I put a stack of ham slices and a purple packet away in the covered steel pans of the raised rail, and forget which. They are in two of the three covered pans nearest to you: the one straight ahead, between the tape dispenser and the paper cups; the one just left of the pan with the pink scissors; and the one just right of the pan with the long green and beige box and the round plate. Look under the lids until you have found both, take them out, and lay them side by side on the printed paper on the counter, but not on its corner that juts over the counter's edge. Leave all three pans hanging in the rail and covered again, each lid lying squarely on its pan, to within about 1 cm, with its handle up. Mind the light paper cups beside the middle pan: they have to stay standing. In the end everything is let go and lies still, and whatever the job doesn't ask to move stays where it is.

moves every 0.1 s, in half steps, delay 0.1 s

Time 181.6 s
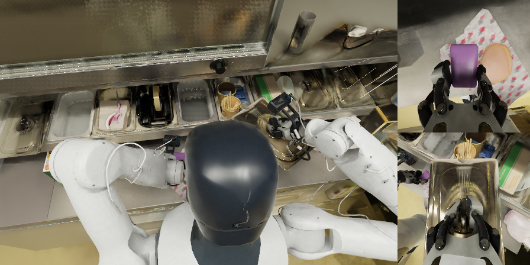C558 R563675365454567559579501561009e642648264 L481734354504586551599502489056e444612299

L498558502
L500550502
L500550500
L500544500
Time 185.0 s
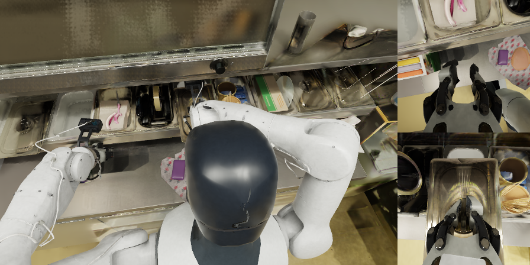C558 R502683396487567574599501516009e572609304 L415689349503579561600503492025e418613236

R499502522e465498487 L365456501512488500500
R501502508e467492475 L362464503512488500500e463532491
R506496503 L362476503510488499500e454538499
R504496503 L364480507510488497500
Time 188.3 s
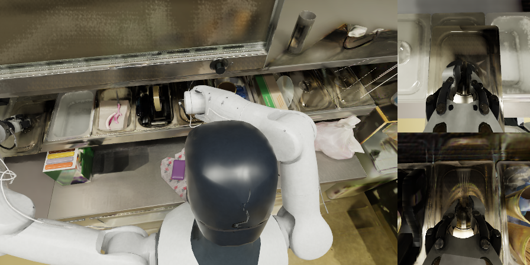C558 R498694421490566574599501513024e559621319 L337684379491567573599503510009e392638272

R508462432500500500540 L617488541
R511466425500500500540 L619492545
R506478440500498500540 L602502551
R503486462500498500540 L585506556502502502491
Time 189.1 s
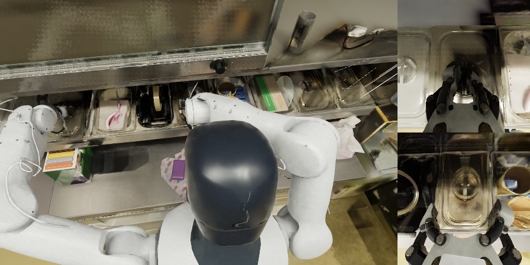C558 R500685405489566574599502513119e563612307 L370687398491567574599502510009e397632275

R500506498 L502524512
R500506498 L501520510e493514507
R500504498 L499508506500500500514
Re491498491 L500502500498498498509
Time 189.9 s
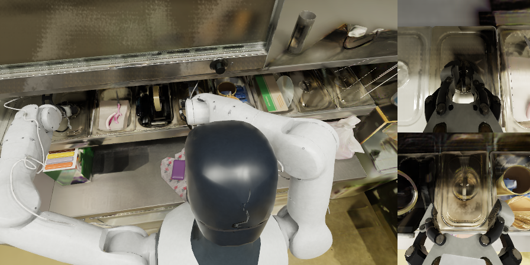C558 R500686405489566574599501513120e562611305 L371688398491567574599503510024e396633276

L509458437502500500540
L512460429502500500540
L510472445502500498540
L507478467502500498540e488518458
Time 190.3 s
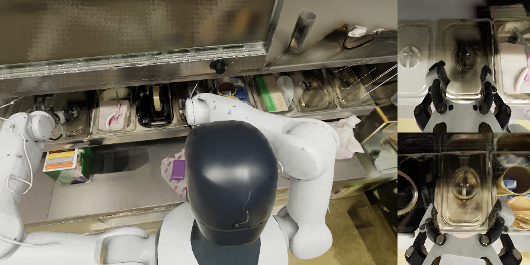C558 R500686405489566574599502513120e562611305 L373681386490567574599503510083e394633262

L502490484500500500528e491514480
L502494498502500500515
hold
hold
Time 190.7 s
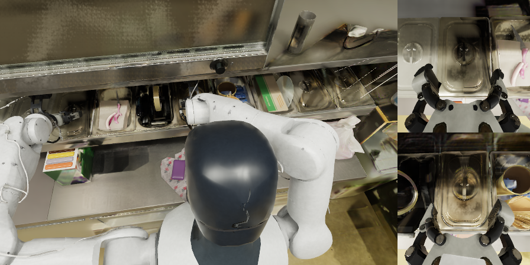C558 R500686405489566574599502513120e562611305 L374680383490567574599503510119e392635258

hold
hold
hold
hold
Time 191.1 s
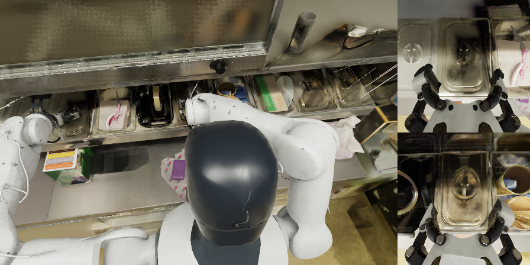C558 R500686405489566574599502513120e562611305 L374680383490566574599503511119e392635258

hold
hold
hold
hold
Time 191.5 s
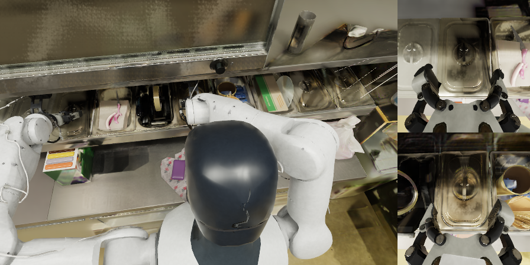C558 R500686405489566574599502513120e562611305 L374680383490566574599503511119e392635258

hold
hold
hold
hold
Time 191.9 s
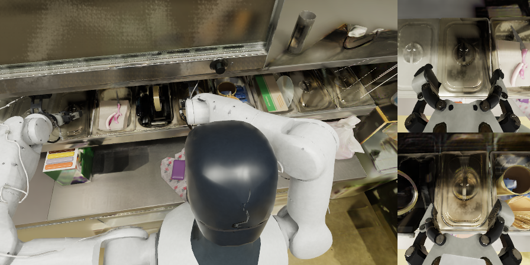C558 R500686405489566574599502513120e562611305 L374680383490566574599503511119e392635258

done
